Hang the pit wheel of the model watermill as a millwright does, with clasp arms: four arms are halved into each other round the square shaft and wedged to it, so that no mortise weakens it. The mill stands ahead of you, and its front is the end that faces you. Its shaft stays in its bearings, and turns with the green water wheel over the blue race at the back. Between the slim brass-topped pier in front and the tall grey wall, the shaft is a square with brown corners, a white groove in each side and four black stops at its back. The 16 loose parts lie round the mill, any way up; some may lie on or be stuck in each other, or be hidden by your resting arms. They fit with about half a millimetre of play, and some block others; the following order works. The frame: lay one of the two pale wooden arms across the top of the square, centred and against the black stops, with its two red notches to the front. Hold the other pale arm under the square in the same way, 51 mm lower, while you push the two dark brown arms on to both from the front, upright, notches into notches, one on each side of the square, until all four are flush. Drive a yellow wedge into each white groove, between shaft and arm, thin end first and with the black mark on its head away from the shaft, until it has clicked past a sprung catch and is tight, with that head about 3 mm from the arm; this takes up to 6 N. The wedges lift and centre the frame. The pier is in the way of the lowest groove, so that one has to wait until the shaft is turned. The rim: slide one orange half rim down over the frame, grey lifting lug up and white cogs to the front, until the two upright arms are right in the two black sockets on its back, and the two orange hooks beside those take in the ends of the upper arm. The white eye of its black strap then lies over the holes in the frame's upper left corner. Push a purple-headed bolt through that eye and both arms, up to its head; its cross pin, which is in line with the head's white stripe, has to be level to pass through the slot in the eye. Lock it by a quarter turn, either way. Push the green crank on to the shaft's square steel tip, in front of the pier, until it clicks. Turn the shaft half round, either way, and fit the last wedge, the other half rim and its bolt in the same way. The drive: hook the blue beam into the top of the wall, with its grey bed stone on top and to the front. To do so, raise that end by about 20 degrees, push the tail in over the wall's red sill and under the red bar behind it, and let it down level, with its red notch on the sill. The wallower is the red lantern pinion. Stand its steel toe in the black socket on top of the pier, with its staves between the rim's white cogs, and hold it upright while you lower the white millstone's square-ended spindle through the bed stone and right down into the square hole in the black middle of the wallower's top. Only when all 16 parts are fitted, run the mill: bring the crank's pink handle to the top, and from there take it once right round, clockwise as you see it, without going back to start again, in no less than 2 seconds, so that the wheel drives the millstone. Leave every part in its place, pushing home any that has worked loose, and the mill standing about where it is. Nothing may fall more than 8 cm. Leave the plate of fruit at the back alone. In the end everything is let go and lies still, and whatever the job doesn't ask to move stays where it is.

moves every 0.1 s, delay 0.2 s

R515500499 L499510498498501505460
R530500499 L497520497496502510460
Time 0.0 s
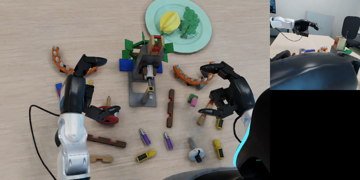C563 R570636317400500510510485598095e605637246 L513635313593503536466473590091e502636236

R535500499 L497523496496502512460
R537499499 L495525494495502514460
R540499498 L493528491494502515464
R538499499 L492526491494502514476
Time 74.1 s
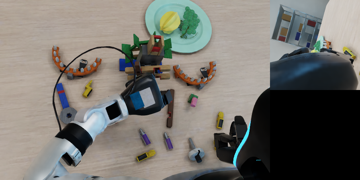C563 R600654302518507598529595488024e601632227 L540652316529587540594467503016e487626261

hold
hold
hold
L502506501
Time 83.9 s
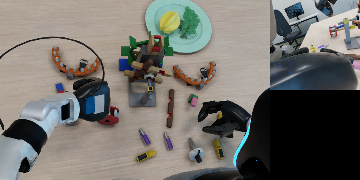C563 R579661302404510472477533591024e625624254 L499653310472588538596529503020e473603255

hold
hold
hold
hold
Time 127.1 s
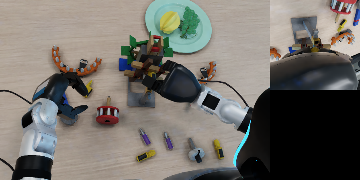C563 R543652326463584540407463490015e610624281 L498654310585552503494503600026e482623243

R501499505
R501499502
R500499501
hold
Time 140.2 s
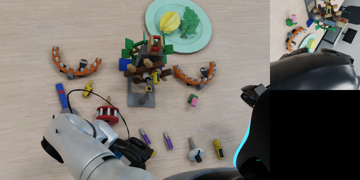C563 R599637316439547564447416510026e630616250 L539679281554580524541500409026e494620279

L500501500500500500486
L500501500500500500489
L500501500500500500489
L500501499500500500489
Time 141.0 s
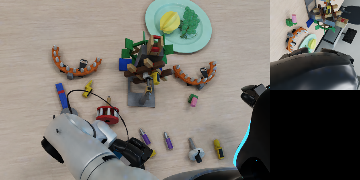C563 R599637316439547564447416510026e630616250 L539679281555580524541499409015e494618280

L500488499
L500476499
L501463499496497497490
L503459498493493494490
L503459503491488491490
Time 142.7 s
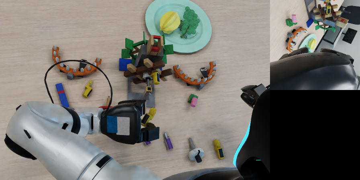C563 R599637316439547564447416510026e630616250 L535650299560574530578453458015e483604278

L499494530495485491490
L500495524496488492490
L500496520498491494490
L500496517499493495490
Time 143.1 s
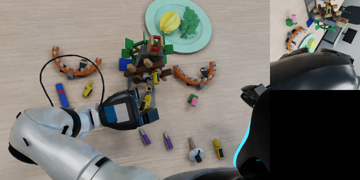C563 R599637316439547564447416510026e630616250 L535651307561572533579443478014e484607277

L501496515500494495490e500509495
L500495514500494495490e499509494
L501494515501495496490
L502492516502496497490
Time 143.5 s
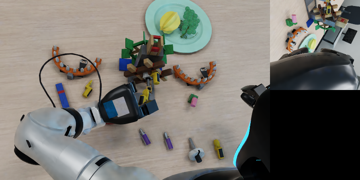C563 R599637316439547564447416510026e630616250 L534653310561571534578439488014e485610276

L501494513501495497490
L500494510501496497490
L500493507502498498490
L499493506503499498490
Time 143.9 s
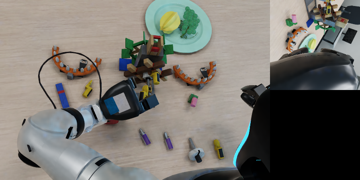C563 R599637316439547564447416510026e630616250 L535653313561571536577437492014e485612276

L499493506503499498490
L499493506503499498490
L500492505503500498490
L500494504
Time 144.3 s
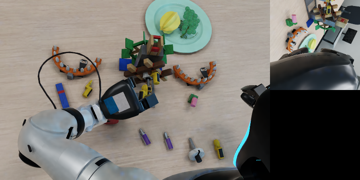C563 R599637316439547564447416510026e630616250 L535653314561570536577437492014e485612276

L500496503
L500497502
L500498501
hold
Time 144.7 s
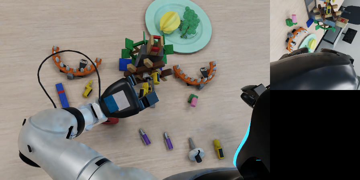C563 R599637316439547564447416510026e630616250 L535652314562569537576436491014e485611276

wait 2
L483489495501503498490
L466478490502506495490
L464477489502506494490
L473482491502505493490
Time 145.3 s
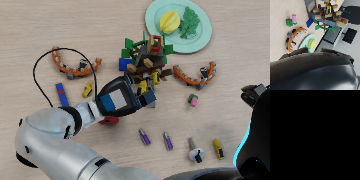C563 R599637316439547564447416510026e630616250 L527647313565566537574434488014e483611272

L497496505500498498490
L515505518498492503490
L523510519497490504490
L521513516496491503490
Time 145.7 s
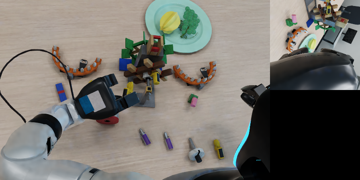C563 R599637316439547564447416510026e630616250 L525646313566565537573432489014e480613267

L518513515496493502490
L516513514496495502490
L512513512497496502490
L510511509497497501490
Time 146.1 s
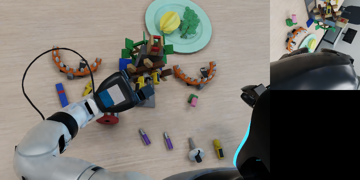C563 R599637316439547564447416510026e630616250 L533650318561568539575434498014e484618269

L508509507497498501490
L504506504
L501504501e503505497
L500503499e501505496
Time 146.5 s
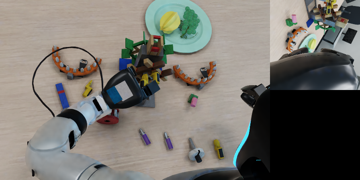C563 R599637316439547564447416510026e630616250 L536653321560570539576435501014e487620271

L501502499
L501501503
L502503505
L501502504
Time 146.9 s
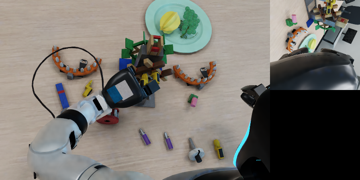C563 R599637316439547564447416510026e630616250 L536653322559570539576435501014e488621271

L501502503
L501501503
L501501505
L501500506
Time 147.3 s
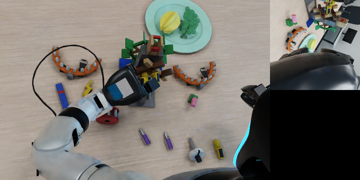C563 R599637316439547564447416510026e630616250 L536654323559571539576435502014e489621273

L500500504
hold
hold
hold
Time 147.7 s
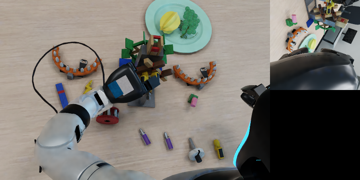C563 R599637316439547564447416510026e630616250 L536654324560571538576435501014e491621274

L500500504
L500500506
L500500507
L500500506500499500490
L500500507
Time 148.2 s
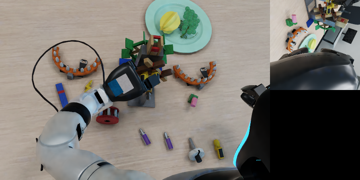C563 R599637316439547564447416510026e630616250 L536653326560570539576435501014e491621275

L500500507
L500500505
L500500505
L500499503
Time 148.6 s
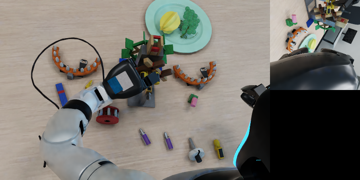C563 R599637316439547564447416510026e630616250 L536653327561570538575434501014e492621276

L500499502
L500499502
L500500502
L500500502
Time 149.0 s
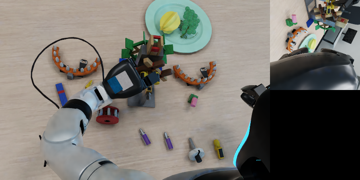C563 R599637316439547564447416510026e630616250 L536653327560570538575434501014e492621276

L500500502
L500500502
L500500502
L500500503
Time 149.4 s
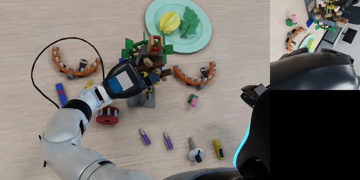C563 R599637316439547564447416510026e630616250 L536653327560570538576435501014e492621276

L500500503
L500500502
L500500502
L500500502
L500500502
L500500502
L500500502
L500500502
L500500496
L500500491
L500500490
L500501488
L500501489
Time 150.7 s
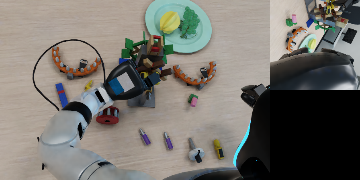C563 R599637316439547564447416510026e630616250 L536653326559570540576435502014e491621274

L499501489
L499500490
L499500489
L499499489
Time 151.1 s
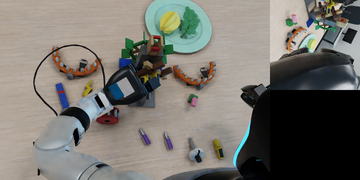C563 R599637316439547564447416510026e630616250 L536654323559570540576435503014e489621272

L500499491
L501499494
L501500496
L500500497
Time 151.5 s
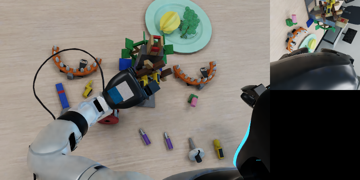C563 R599637316439547564447416510026e630616250 L536653321559570540576435503014e488621270

L500501497
L500500497
L500500497
hold
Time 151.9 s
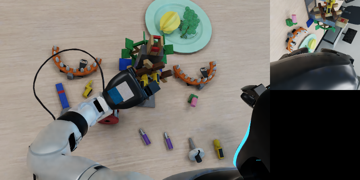C563 R599637316439547564447416510026e630616250 L536653321559570540576435503014e488621270

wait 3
L500500501499500501490
L501501502498501502490
L501501502
hold
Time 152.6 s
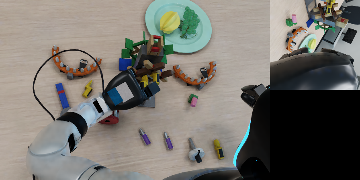C563 R599637316439547564447416510026e630616250 L536653320559571538576435502014e488621270

L501502504
L501502507
L501502506
L501501505
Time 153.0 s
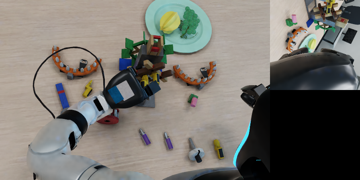C563 R599637316439547564447416510026e630616250 L536654322558572538577436502014e488621271

L501500505
L501500506
L501500507
L501500505
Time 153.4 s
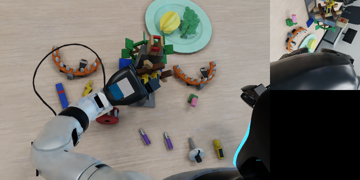C563 R599637316439547564447416510026e630616250 L536654323558572537577436502014e489621272

L500500503
L500501502
L500501502
L500500502
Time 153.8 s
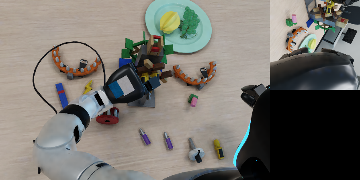C563 R599637316439547564447416510026e630616250 L536654324559572537577436502014e490621273

hold
hold
hold
hold
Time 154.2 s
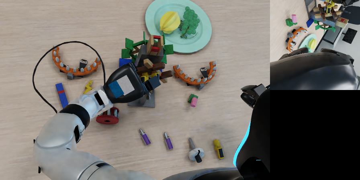C563 R599637316439547564447416510026e630616250 L536654324559572537577436502014e490621274

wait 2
L500500503
L500500505
L500500506
L500500506501499500490
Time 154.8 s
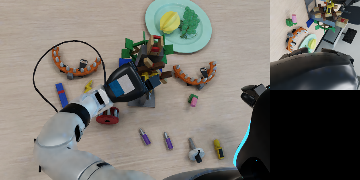C563 R599637316439547564446416510026e630616250 L536653325558572538577436502014e490621274

L500500507
L500500508
L499501506
L499501503
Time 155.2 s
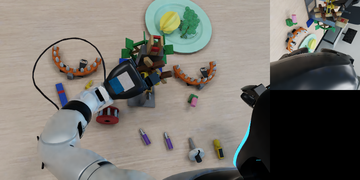C563 R599637316439547564446416510026e630616250 L536653327559571538577436502014e492621275

L500500502
L501499500
hold
hold
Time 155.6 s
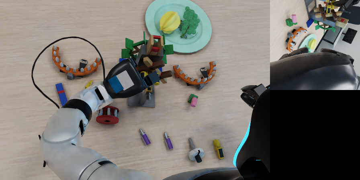C563 R599637316439547564446416510026e630616250 L536653327559571538576435502014e492621276

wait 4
L500500502
L500500503501499501490
L500500502
L500500501
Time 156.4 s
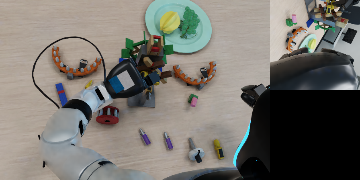C563 R599637316439547564446416510026e630616250 L536653327559571538577436502014e492621276

L500500501500500501521
Re497504497 L500500501500500501521
Re497504497 L500500501500500501515
L500499499501500500511
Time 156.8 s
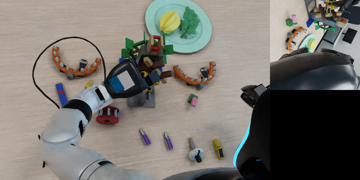C563 R598637316439547564447416510026e630617250 L536654328557572539578437503019e492621276

L500499499500501499508
L500499499500501499507
L499500499500501500506
L500499499500500500506
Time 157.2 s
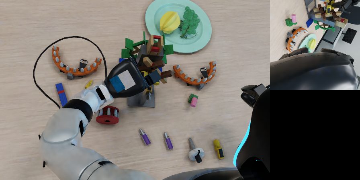C563 R599637316439547564447416510026e630617249 L536654328557572539578437503025e492621276

L500499500500500500505
R487505506499498499496 L498496498500500500505
R474509511498496498500 L494494497500500500505
R465512514497494497500 L494491495500500499505
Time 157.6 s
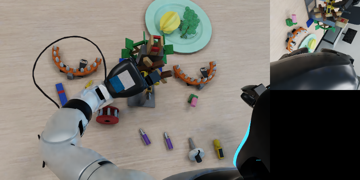C563 R598637317439547564446416510026e629619251 L536653328557573539578437502026e491620275

R463515513496493496500 L491487493500501498505
R462515513496492496500 L488482491501502498505
R463515513496492496500 L486479490502503497500
R464515512495493496500 L484475489504505495500
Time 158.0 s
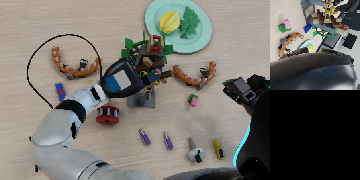C563 R585640322436551558443418508026e625623256 L532649326557572539578438501026e487617273

R463515512495493496500 L480471488505506495500
R463515513496492496500 L477469487506507495500
R475511508498494497500 L486479491504505496500
R476513508498495497500 L482485491502504497500
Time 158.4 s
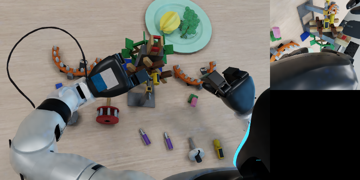C563 R571645327434556549438421507026e618628264 L524639321563567540575435491026e481611270

R471513510498495497500 L474486489502503499500
R464515514498494497500 L465484487503503501500e488488485
R477511508498496497500 L477490491e493496489
R489507502499497498500 L477494492500500501500
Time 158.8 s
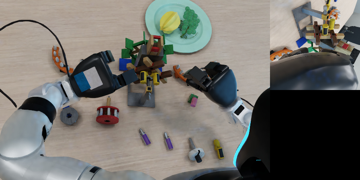C563 R562649331433559545436423505026e614630269 L516634318565565539574434486026e478607267

R496501500 L473496492499498502500
R495498500 L470500490498497503500
R495496500 L474499492499497502500
R494495500 L481495497
